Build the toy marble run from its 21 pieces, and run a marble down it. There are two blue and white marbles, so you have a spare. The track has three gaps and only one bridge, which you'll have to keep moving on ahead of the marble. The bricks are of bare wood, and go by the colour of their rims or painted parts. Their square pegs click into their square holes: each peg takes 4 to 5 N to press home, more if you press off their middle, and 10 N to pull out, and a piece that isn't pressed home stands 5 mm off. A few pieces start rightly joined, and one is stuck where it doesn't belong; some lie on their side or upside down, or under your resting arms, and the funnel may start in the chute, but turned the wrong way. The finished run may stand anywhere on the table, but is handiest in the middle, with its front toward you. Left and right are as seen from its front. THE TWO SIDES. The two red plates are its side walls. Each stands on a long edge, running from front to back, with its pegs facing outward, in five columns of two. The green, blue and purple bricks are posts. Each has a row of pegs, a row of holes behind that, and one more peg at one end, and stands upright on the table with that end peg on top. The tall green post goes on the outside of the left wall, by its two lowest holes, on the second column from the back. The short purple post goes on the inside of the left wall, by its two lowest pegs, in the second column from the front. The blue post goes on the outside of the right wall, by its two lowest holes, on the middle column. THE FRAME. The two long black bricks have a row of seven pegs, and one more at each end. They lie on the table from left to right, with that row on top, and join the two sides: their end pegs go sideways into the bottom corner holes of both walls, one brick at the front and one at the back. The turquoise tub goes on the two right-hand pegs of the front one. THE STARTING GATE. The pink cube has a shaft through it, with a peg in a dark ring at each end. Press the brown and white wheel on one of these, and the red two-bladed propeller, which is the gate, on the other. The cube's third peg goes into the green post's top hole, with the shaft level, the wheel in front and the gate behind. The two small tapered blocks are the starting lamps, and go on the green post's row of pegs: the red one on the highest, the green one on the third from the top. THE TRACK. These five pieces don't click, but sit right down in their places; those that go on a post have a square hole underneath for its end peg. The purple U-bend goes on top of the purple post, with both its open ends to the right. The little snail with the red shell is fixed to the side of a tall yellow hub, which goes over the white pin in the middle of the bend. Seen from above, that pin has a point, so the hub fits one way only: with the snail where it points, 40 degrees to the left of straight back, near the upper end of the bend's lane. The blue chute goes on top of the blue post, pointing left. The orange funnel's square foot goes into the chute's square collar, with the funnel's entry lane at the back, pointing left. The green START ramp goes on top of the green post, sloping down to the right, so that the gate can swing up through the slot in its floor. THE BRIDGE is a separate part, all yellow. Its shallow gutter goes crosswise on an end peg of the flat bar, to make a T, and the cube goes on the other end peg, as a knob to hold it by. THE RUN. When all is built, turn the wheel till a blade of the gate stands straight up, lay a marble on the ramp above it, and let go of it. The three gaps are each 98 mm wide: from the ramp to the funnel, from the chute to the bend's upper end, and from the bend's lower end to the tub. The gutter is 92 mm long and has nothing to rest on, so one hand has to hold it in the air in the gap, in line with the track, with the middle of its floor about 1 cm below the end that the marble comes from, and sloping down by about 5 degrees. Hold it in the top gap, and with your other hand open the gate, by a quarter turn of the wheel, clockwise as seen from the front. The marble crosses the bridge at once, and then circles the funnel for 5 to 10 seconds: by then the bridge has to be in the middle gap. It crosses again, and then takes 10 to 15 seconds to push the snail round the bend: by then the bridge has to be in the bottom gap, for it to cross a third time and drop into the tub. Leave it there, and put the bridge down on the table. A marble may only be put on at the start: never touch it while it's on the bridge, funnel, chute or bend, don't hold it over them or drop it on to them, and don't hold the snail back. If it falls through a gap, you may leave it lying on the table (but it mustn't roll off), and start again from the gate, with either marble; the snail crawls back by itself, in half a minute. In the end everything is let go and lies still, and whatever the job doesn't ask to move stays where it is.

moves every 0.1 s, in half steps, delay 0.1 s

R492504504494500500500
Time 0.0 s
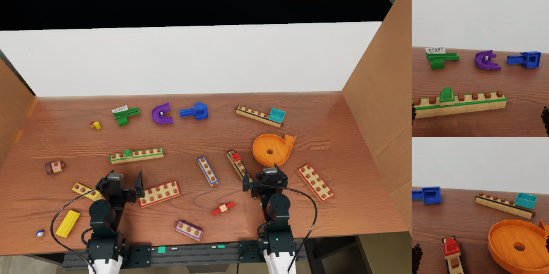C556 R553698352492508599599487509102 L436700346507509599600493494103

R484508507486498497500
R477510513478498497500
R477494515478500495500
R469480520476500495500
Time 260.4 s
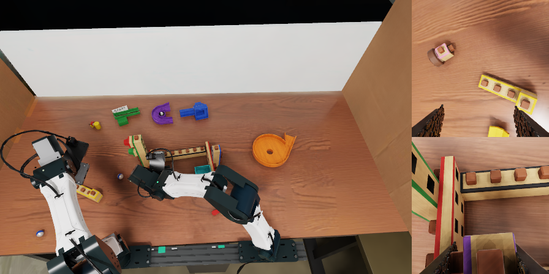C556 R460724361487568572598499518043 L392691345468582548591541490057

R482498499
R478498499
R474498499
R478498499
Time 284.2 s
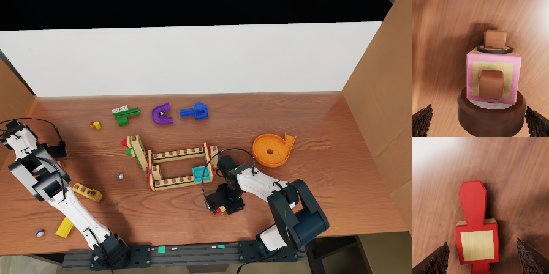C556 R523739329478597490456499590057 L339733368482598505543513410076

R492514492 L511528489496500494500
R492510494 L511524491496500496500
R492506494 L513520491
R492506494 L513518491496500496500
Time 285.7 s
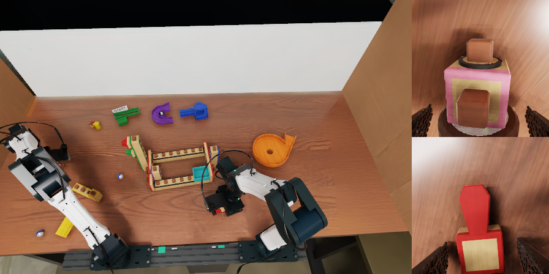C556 R522741328478597489457500590057 L340737366483599503543510410076

R494504498
R496502498
R496502498
R496500498
R496500498
R496500498
R496500498500498502460 L500500500500500500460
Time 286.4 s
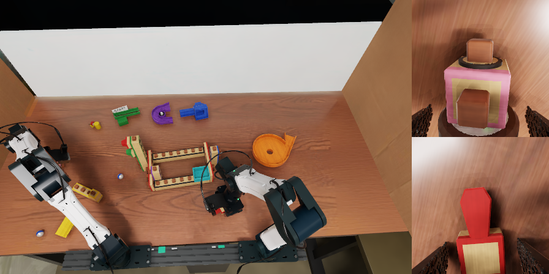C556 R522741328478597489457501590057 L340737366483599503543510410076

R496500498500498502460 L500500500500500500460
R496500500500500502466 L500500500500500500460
R498502500500500502471 L500500500500500500460
R498502500500500502471 L500500500500500500460
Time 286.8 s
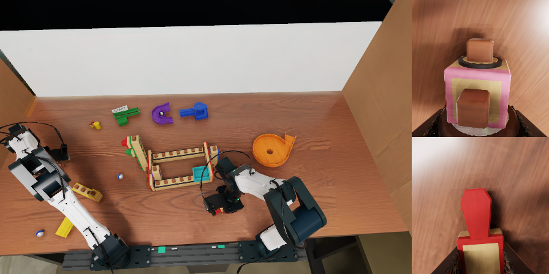C556 R522741328478597489456501590031 L340737366483599503543510410051

R498502498500500502471 L500500500500500500460
R498502498
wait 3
L500490500
L500480498
L500464500
L498450504
L501426520510500505490
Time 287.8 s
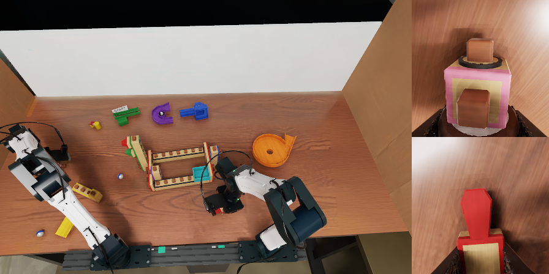C556 R522741328478597489456501590031 L341737365485599501543508410051

L506408532516498509490
L520398543520496509490
L531382560527496512490
L536374568533496514490
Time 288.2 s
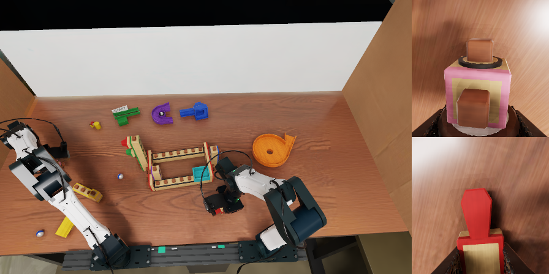C556 R522741328478597489456501590031 L343732367485599502544508411051

L544374567535496510490
L551384559534494508490
L557394557534494504490
L544420543526494501490
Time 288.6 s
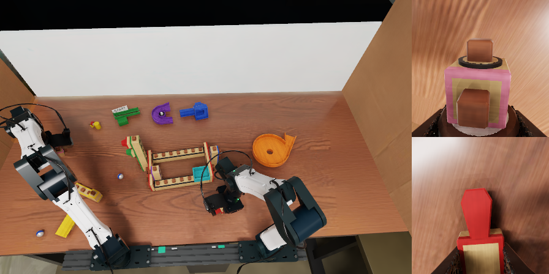C556 R522741328478597489456501590031 L350718375480597513544521413051

L548422537526496499490
L552420537528496500490
L564406542532496500490
L552414537528496500490
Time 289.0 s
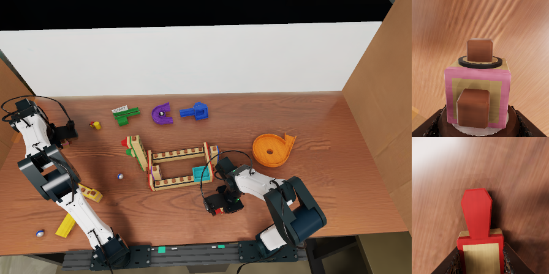C556 R522741328478597489456501590031 L356711381479596521546529416051

L556414533528496498490
L558416529528496498490
L568408532532498496490
L557416527528500498490
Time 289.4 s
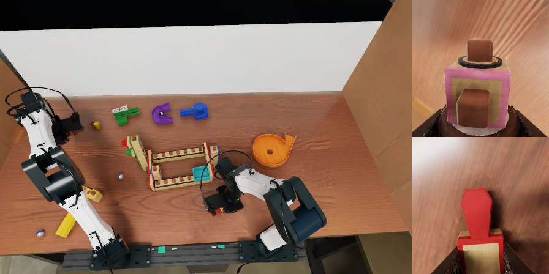C556 R522741328478597489456501590031 L364703385479593530547536419051

R498494498 L559416523528498496490
R498488498 L565418520528498494490
R498482500 L577412522531500492490
R496482504 L561420520526500494490
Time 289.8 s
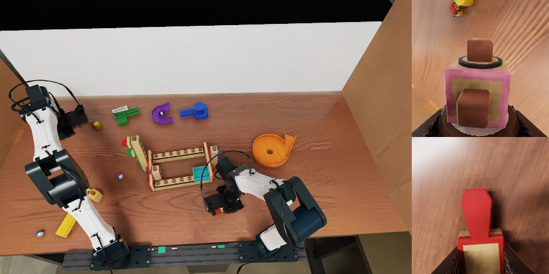C556 R522741327478597488456501590031 L372695389480590539548543424051

R494474506 L561418516529500492490
R493468510 L565420512529500492490
R491460514506500504490 L579412513531500490490
R487464519508500504490 L568422510527502492490
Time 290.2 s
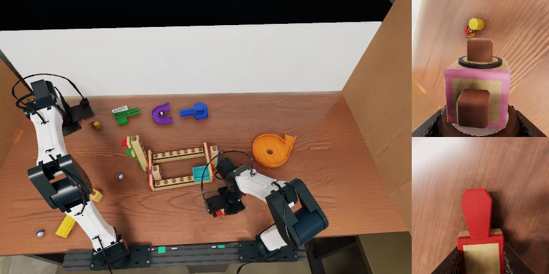C556 R523740325479597486457504590031 L380688391482586547549549428051

R482444529512504507490 L580410507531502488490
R482424535512508509490 L596402504533502484490
R477394551517518515490 L618388499539504478490
R474378565521528519490 L629376493543506476490
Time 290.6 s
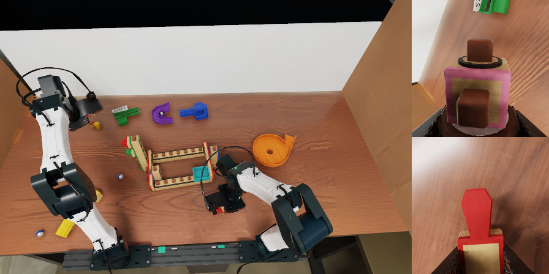C556 R522733326478597487458503591031 L392678393486581557550555434051

R480364565523538523490 L627380479542506472490
R488358563523542525490 L626386473538508470490
R495366550521540525490 L615410483534508468490
R500378538519536523490 L607430494532510468490
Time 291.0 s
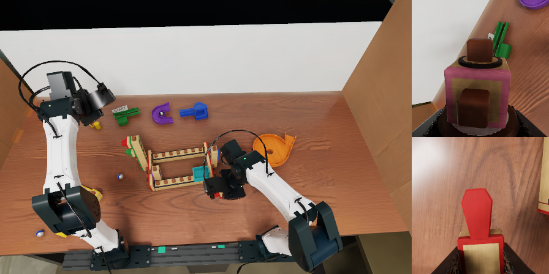C556 R520714334468595501474490596031 L411662391496569572554562443051

R502388528517534521490 L600448498526510467490
R503420522513524515490 L570464494517508475490
R505418516513524515490 L566478508517508477490
R511412511511524517490 L567488522519508477490
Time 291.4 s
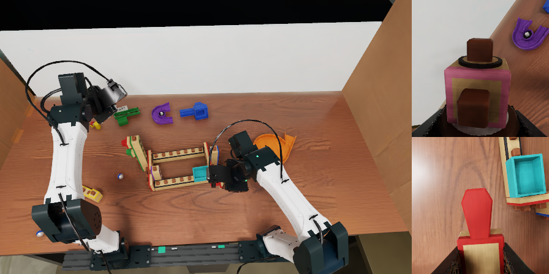C556 R520700337461591512489483598031 L423658393507560580559562448051

R513392511515528521490 L582500531520512473490
R507410512515520517490 L563496516513510477490
R510414503515520517490 L563500512511510477490
R514412495513524517490 L569502520513512475490
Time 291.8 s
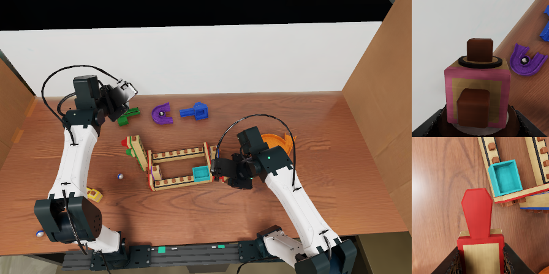C556 R522689337456588520501478598031 L432660400515552584562561451051

R519396491515528519490 L585514523514516473490
R512414497515520517490 L565510512507512478490
R514418493513522517490 L566518508505512476490
R519418483511522517490 L572520510507514474490
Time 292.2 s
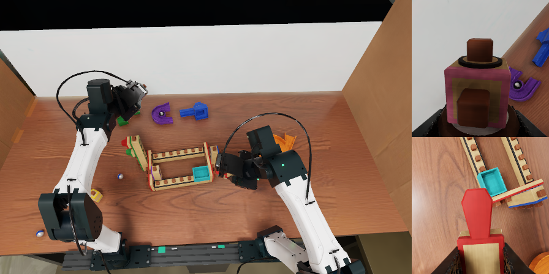C556 R524678335453583529513474596031 L442663404524543587565559452051

R523402477515526521490 L588528511508518472490
R517418483515520517490 L568524504503514478490
R511428489507522516490 L568524496501514476490
R508432494499526514490 L574520494505516474490
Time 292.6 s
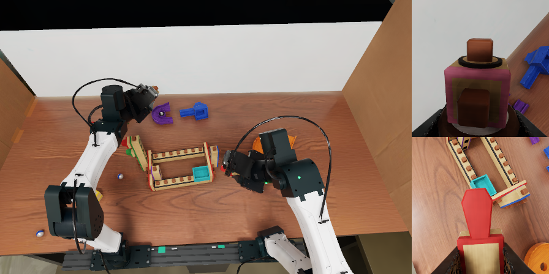C556 R526667331450577538525470592031 L452668407533536587568555452051

R510426499497530516490 L591526491506520472490
R510442503499524512490 L569524490501516478490
R503458518494526508490 L567526482499518478490
R498468530488528505490 L571520476503518474490
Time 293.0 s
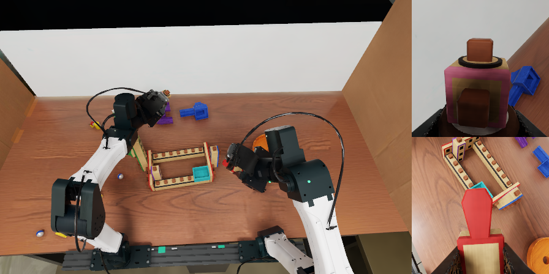C556 R527659330449575542536475590031 L463672406543528586570550449051

R496468542484532505490 L586526469504522472490
R500476530488526501490 L566524474497518478490
R498476532490526501490 L562526468495518478490
R494474536490526499490 L564516462499520476490
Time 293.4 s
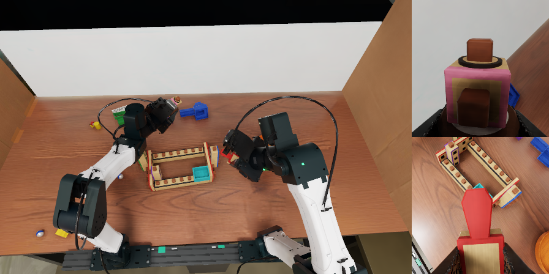C556 R525657336451578539547485587031 L473677403552520583571544445051

R489472543488530499490 L579522452499524474490
R496480536492526500490 L560520461497520480490
R496484536492528500490 L557520455495520480490
R492482540492528500490 L557514447497522478490
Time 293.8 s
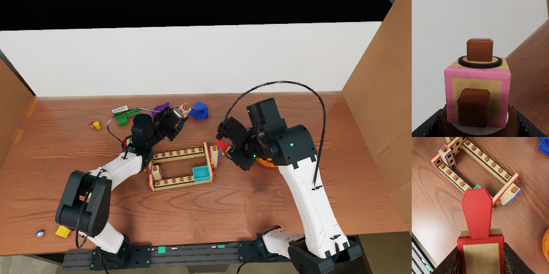C556 R521656342455582536556494583031 L483681398561512578570538440051

R483478545490530499490 L568518436497526476490
R492484536492526498490 L553516451495520482490
R488488539492530498490 L547518447495520482490
R483488543492532498490 L546510439497522480490
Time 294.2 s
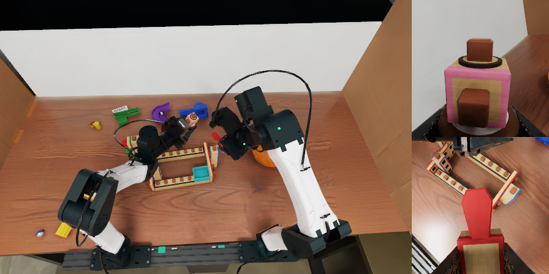C556 R517656348459585534564501576031 L491684390569504572568531433051

R477488551492534498490 L550514431495524480490
R471500556490540495490 L548516427493526480490
R469502556490542495490 L542514430493524482490
R475502549492538496490 L533510442495522484490
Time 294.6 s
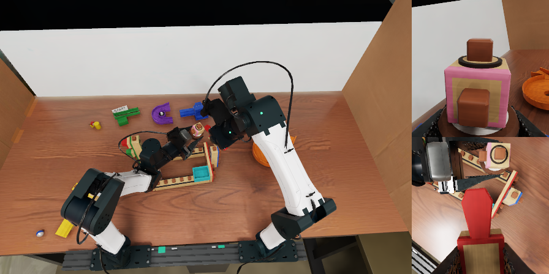C556 R511657355465588531574506567031 L498686379576496565563525427051

R483504543496534498490 L527506451495518488490
R488504533500528498490 L522502457495516490490
R490502529504524498490 L520498461496514492490
R490498529506520498490 L516496467498512492490
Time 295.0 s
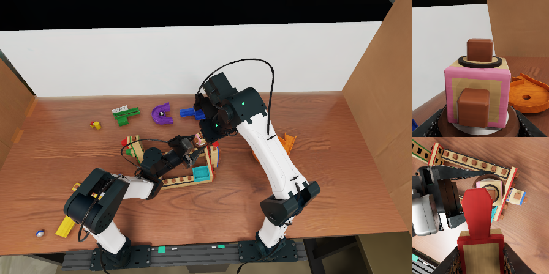C556 R506661360470591529583510555031 L501688372580493559559520422051

R497494524506514496490 L513494477498510494490
R501496520508510496490 L511494485498508496490
R503496516510506499490 L509494488500506496490
R505500512510506499490 L509494488500506498490
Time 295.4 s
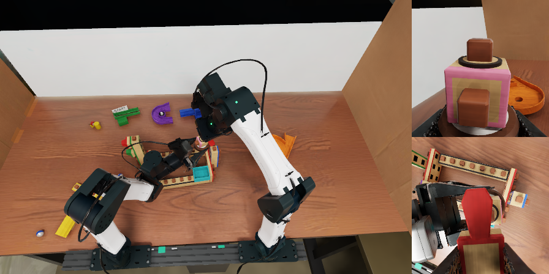C556 R504663363472591530586510551031 L502688370582491557558518420051

R508508506506504494490 L509496490
R510502503506504496490 L509494490
R512494503508504496490 L507494490
R514490501508504496490 L507494490
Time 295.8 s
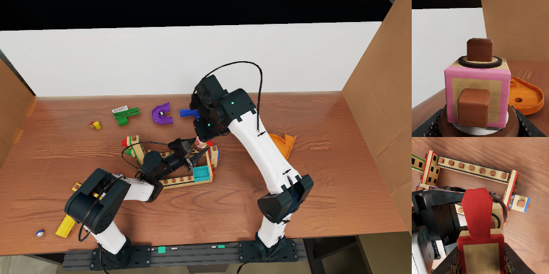C556 R503667364472592529586510550031 L502688370582491557558518420051

R514484501510504499490 L509494490
R512480501510504499490 L507494490
R514480501510504499490 L506494492
R514480501510504499490 L507494490
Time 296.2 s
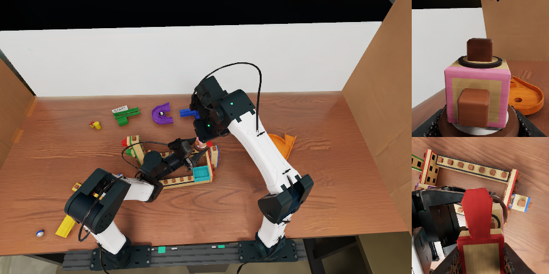C556 R503668364473592529586510550031 L502688370582491557558518420051

R514480501510502499490 L507494490
R514480501510502499490 L507494490
R512480501510502499490 L506494492
R512480501510502497490 L506494492
R512480501510502497490 L506494492
R512480501510502499490 L506494492
R514480501510502499490 L506494492
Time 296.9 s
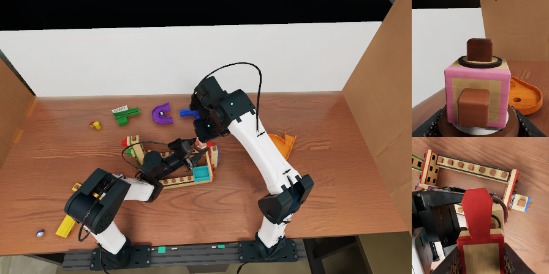C556 R503668364472592529586510550031 L502688369582491556557518420051

R514480501510502499490 L506494494
R514480501510502499490 L504494494
R514480501510502499490 L504494494
R514482501510502497490 L504494494
R514482501510502497490 L504492494
R512484503508502498490 L504494494
R510488503506502498490 L504494494
R508488502506502498490 L504492496
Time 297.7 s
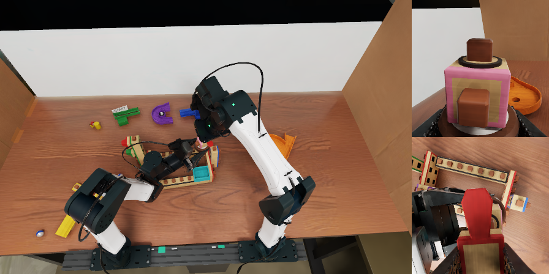C556 R503667364473591531586509549031 L502688369582491556557518419051

R508488502506502498490 L504492496
R508488502506502498490 L502492496
R508488502506502498490 L502492496
R508488502506502498490 L502492496
R508488502506502498490 L502492496
R506490502 L502492496
R504492500 L502492496
R502494500 L502492496
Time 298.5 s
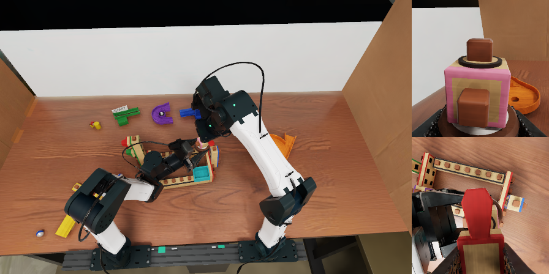C556 R504666364474591532587508549031 L503688369583491556556517419051

R500494500 L502490498
R500496500 L500492498
R500496500 L500490500
R500496500 L500490500
R500496500 L500490500
R500496500 L500490500
R500496500 L500490500
L500492500
L500494500
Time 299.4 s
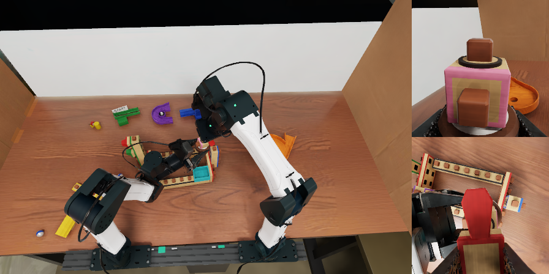C556 R504666364474591533587507549031 L503688369583491555556517419051

L500494500
L500496500
L500496500
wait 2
R498506502
R496514504
R498524502
R500532500
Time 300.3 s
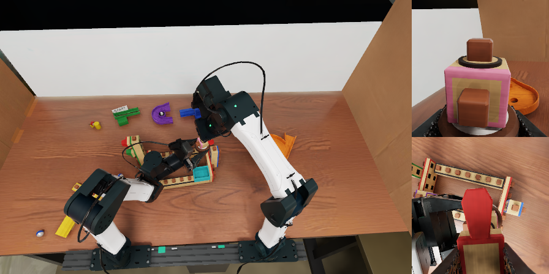C556 R504665365473590535587507549031 L503688369583491555556517419051

R500532500494500496490
R500526498496500496490
R500526500
R500526498
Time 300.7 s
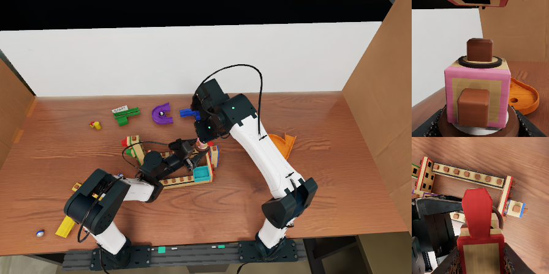C556 R503668366473590535587507549031 L503688369583491555556517419051

R502522498
R502518496
R502516498
R502514498
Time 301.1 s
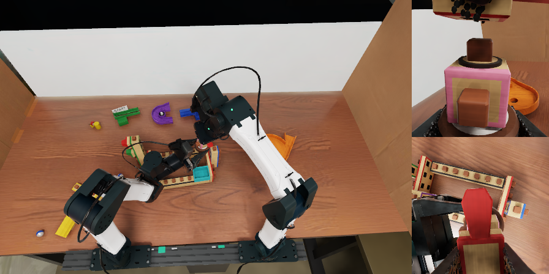C556 R503670366473590535587507549031 L503688369583491555556517419051

R502512496
R502512496
R502512496
R502512496
R502512498
R502512498
R502512498
R502512498
R502512498
R502510498
R502508498
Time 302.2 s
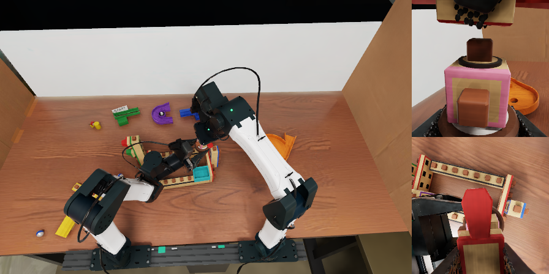C556 R503671366474590534587507549031 L503688369583491555556517419051

R502504500
R502504500
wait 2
R500504500500496500490
R500506500500492500490
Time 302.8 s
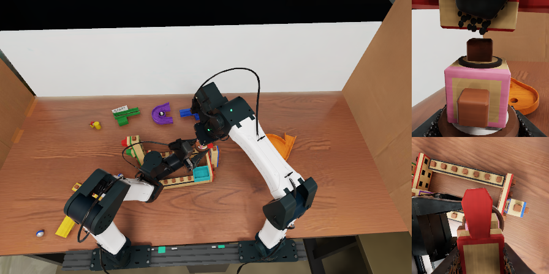C556 R503672365474590534587506549031 L503688369583491555556517419051

R500506500500492500490
R500502498500492500490
R500500498500494500490
hold
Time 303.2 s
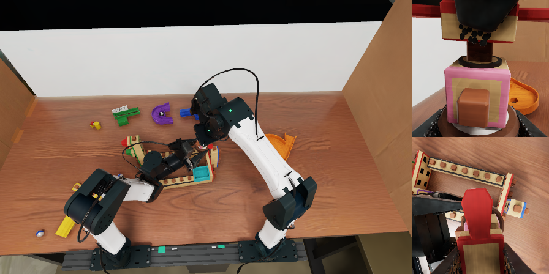C556 R503673366474591534586506550031 L503688369583491555556517419051

hold
R500498498498496502490
R500498498496494502490
R498498498496496502490
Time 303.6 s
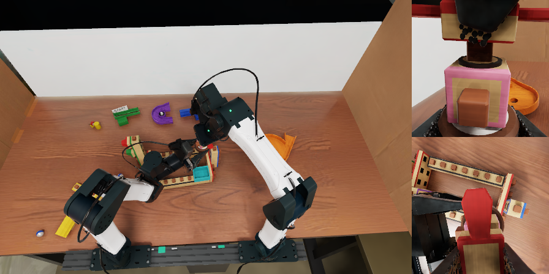C556 R503673365474591533586505551031 L503688369583491555556517419051

R498498500496496502490
hold
hold
hold
R500498502
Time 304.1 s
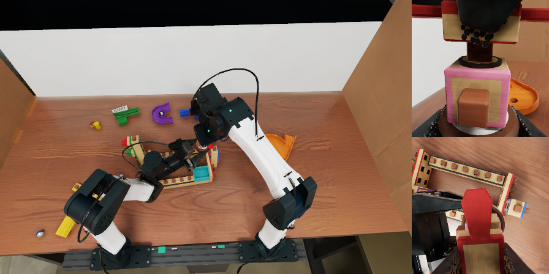C556 R503673365474591533585506552031 L503688369583491555556517419051

R498498506
R498498508
R498498508
R498500508
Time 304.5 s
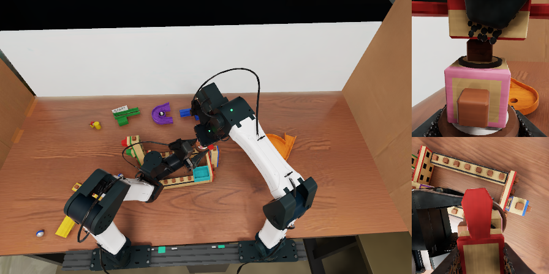C556 R503672364473591531585507553031 L503688369583491555556518419051

R500500508
R500502508
R500500508
R500502508
R500502508
R500500508
R500502508
R500500508
R500502508
R500500508
R500500508
R498500508
R498500508
R500500508
R500502508
R500502508
R500502508
R498502508
R498502508
R498502508
R498500508
R498500506
R500500504
hold
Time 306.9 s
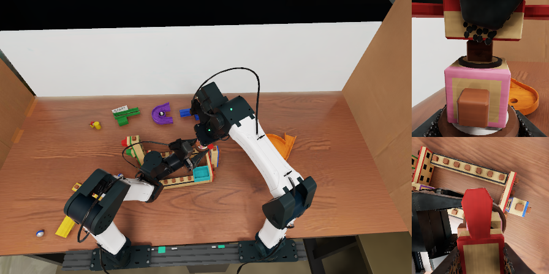C556 R503672365473591531585507553031 L503688369583491555556518419051

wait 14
R500500502
R502500502
hold
hold
hold
hold
R500504500
R500506500498500500490
R498510500
R498512500
R498514500
R498518500
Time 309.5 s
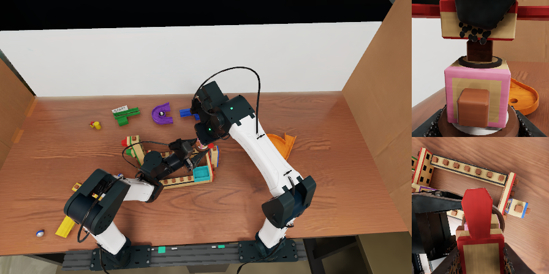C556 R503672366473591531585507553031 L503688369583491555556518419051

R500518498
R500520496
R502518496
R502518496
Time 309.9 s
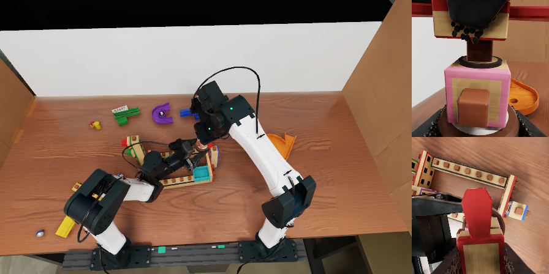C556 R503672366472591532585508553031 L503688369583491555556518419051

R502518496
R502518496
R502518496
R502518496
R502516494
R500512494 L500496500
R500512494 L500494500
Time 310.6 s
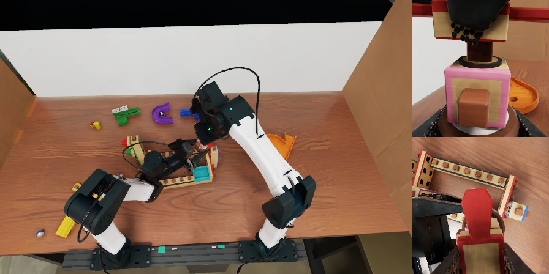C556 R503673367472590532585508553031 L503688369583492555556517419051

R500512494 L500496500
R500512494 L500496500
R500512494 L500496500
R500512494 L500496500
R500512494 L500496500
R500512494 L500496500
R500510496 L500494500
R500510496 L500494500
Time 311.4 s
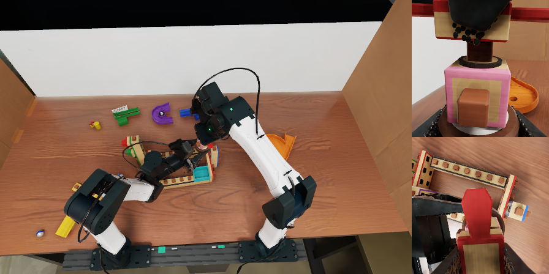C556 R503673366472590532585508553031 L503688369583492555556517419051

R500510496 L500494500
R500510496 L500494500
R500510496 L500494500
R500510496 L500494500
R500510496 L500494500
R500510496 L500496500
R500510496 L500496500
R500510496 L500496498
R500510496 L500496500
R500510496 L498494504502498498490
R500510496 L496494504
R500510496 L496494506502496498490
R500510496 L498494504
R500510496 L498494504502496498490
R500510496 L496494506
R500510496 L496494506
R500510496 L496494506
R500510496 L496494506
R500510496 L496494506
R502510498 L498494504
R500510498 L498494504
R500510496 L496494506
R500510496 L496494506
R500510496 L496494506
R500510496 L498494504
R500510496 L498494504
R500510496 L496494506
R500504498498500498490 L496500506500494500490
R500498498500500500490 L498504506498496500490
L496504506
L496504508
L496504506
L496504506
L498504506
L498504506
L498504506
L496504506
L496504506
L496504506
L498504506
L498504506
L498504504
L498504504
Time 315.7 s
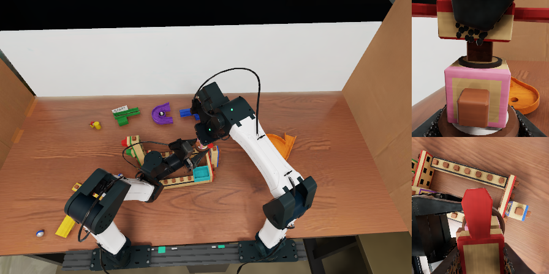C556 R503673366472590532585508553031 L503688369583491555556517419051

L498504504
L496502506
L496500506500496500490
L498500504
L498500504
L498506504
L498508504
